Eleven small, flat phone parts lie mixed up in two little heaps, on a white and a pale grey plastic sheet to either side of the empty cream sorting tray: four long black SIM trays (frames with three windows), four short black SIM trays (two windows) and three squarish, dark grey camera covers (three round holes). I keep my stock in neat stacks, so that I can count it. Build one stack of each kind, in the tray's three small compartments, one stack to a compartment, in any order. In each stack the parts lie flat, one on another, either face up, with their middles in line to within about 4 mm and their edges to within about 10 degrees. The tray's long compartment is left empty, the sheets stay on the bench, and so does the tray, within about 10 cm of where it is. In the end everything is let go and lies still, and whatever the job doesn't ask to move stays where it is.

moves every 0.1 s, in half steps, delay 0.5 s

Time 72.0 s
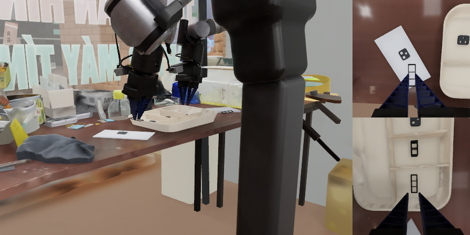C512 R509558584483595476427504568023e577467619 L470557513476595522565499576015e481486435

R544484513498550507507 L537486570501544499500
R556486515498568510507 L550488591501558499500
R572490514500576511510 L555494605500566500500
R573492512501578513506 L555498608497570500500
R578496511501580513509e595528483 L556500610499570499500
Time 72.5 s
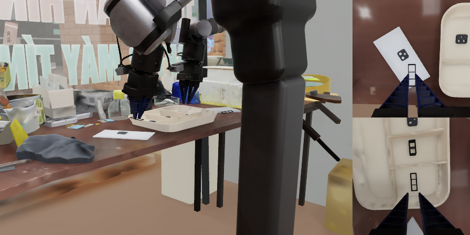C512 R511556585479595478435504576023e583467620 L471556516478595524571499570015e479487439

R579498512503580511506e584540474 L554500610500570500500
R579500512504582510510 L555502608499570501500
R578502517506582509507 L555504608499570501500e505504620
R576506512507582507509 L554508610499568501500e515498622
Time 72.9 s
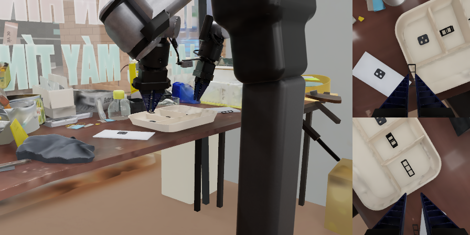C512 R525554591461592499493498600036e601468621 L484554539494595531597498523015e474490457

R575508514508582506506 L554512607499568501500
R565512507506570503507 L544512591499558501500
R554514506504558501505e509560452 L534514575499546501500
R535516505504540501500e506542463 L521516550499530501500
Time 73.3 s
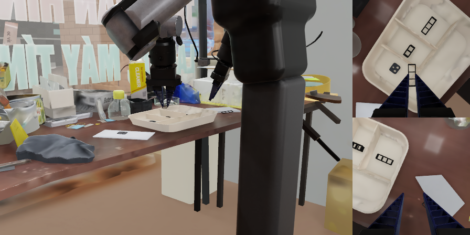C512 R541554596463588528552495585047e613477615 L496554561510595529596499471015e473490481

R524516505503526500500 L514516531499518501500
R511510503501510499500 L504512513499508501500
R504504499 L501504504
hold
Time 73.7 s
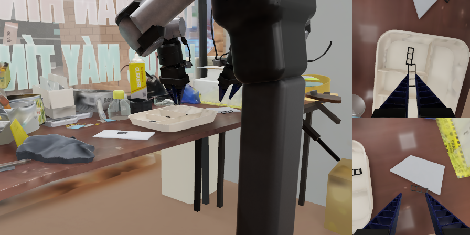C512 R553556599478585547586493551055e616487608 L505557578521595523577499436015e477489499

hold
R500500500497488497500 L501508501
R500500500496474496500 L503514503497500500500
R498496507496452490493 L506522503
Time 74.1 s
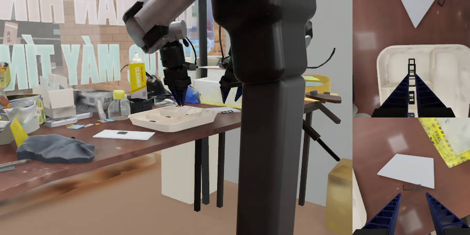C512 R555557600482585550589493544055e617490605 L507558581521595522573499432015e479488505

R499496504493434484493 L504524504
R497496508496426484488 L503526503497500500500
R497496508497422483492 L503528500
R500498508502422482488 L501522499
R497498514505422482492 L501518499
